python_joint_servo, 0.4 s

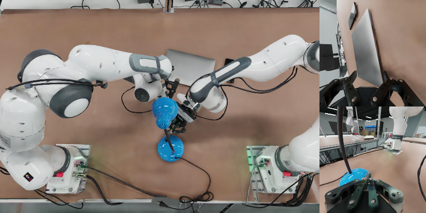R joints -7 60 62 -133 38 160 -134, 129 20 75, -63 63 -45, 70 71 2, 0. L joints -44 39 -4 -107 130 162 -52, 473 -1 41, 63 -37 -68, -58 35 -73, 84. Camera -48 40 1036, 32 1 -95, 0 -100 -2
right.servo_j([-0.128, 1.042, 1.074, -2.330, 0.665, 2.786, -2.340])
right.gripper.move(0.000)
left.servo_j([-0.764, 0.672, -0.064, -1.867, 2.277, 2.831, -0.911])
left.gripper.move(0.084)

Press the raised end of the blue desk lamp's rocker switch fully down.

right.servo_j([-0.097, 1.051, 1.067, -2.324, 0.677, 2.822, -2.319])
left.servo_j([-0.762, 0.685, -0.073, -1.861, 2.294, 2.815, -0.932])
